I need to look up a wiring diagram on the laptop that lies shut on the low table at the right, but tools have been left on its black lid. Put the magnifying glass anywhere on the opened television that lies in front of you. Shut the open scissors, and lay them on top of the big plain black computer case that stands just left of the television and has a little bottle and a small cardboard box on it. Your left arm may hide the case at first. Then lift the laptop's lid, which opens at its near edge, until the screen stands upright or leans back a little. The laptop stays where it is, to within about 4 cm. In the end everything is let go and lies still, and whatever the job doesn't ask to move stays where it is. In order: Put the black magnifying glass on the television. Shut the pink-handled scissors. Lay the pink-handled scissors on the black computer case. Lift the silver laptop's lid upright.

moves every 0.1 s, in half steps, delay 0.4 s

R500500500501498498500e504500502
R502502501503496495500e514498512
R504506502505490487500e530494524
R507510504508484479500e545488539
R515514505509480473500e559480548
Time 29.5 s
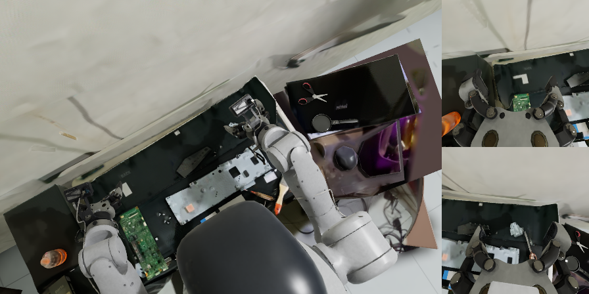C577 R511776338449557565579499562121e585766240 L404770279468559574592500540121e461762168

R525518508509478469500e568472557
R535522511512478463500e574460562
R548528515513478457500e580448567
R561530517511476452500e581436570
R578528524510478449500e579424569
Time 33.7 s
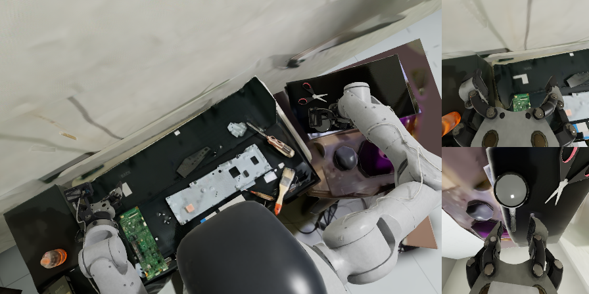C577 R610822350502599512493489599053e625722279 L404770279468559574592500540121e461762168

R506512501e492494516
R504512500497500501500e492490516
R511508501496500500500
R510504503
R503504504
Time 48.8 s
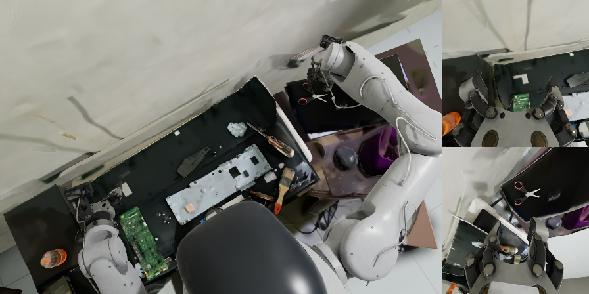C577 R579790373500597522596506471055e614694297 L404770279468559574592500540121e461762168

hold
R498524499501508498500
R496550498503518495500
R496570494504524493500
R493576492505524491500
R496566491502520492500
R494564490501520494500
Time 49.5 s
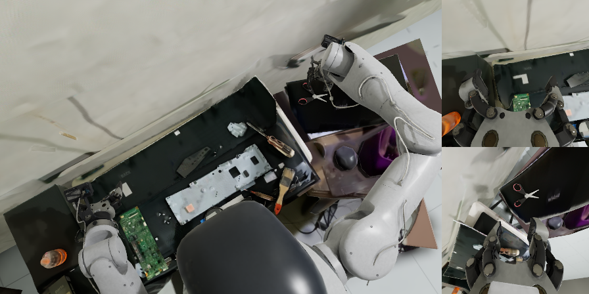C577 R580793374503597523594505465055e613696298 L404770279468559574592500540121e461762168

R496570496502524492500
R495566493502520492500e455530518
R492560494502518492500e456528516
R496552498502518492500
R496548496503516495500
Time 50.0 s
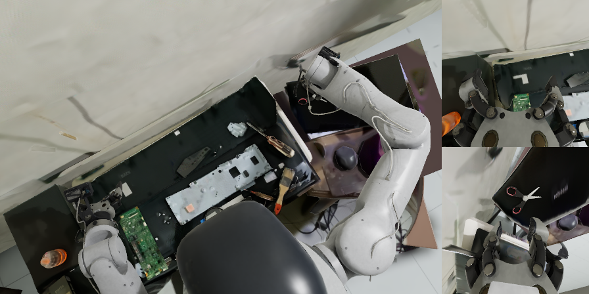C577 R579810374515596525584501446055e606704302 L404770279468559574592500540121e461762168

R496540496502512496500
R497528496501508498500
R496522498501506498500e474506507
R498520499501506498500e473504509
R501514503503504495500
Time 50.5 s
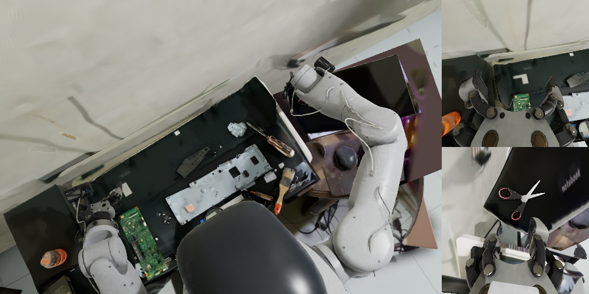C577 R578822373524594524574499433055e597711305 L404770279468559574592500540121e461762168

R498512504502504496500
R498516499501504498500
R498514499501506498500
R498514499
R498508499
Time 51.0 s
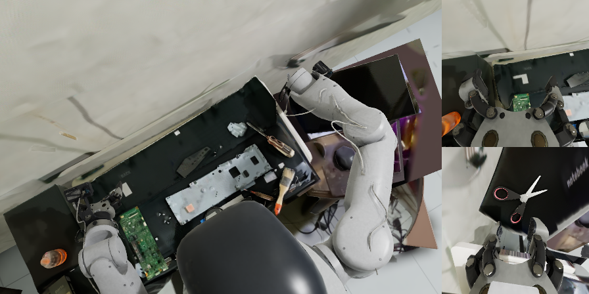C577 R577828373527593523569498428055e591715306 L404770279468559574592500540121e461762168

Re489496504
Re491494504
R500498504
R498498504
hold
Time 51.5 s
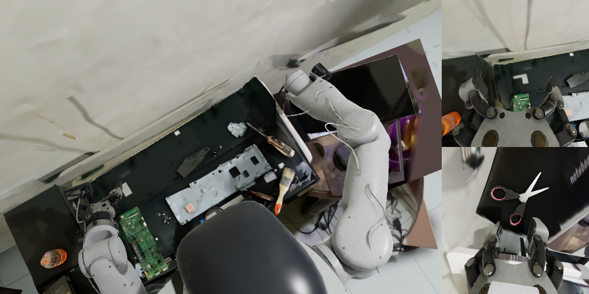C577 R577831373529593522567497426055e589717306 L404770279468559574592500540121e461762168

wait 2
R496514498
R494530495
R496536491
R498532495
R501518498500500500460
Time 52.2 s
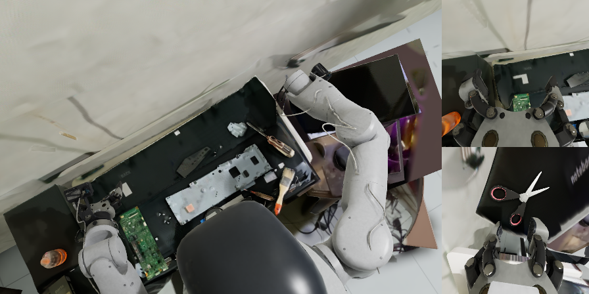C577 R577831373529593523567497426055e587717306 L404770279468559574592500540121e461762168

R501508498501500498460
R503502499500500500460
R499502497498500499470
R501502498498500499470
R499502497500500500470
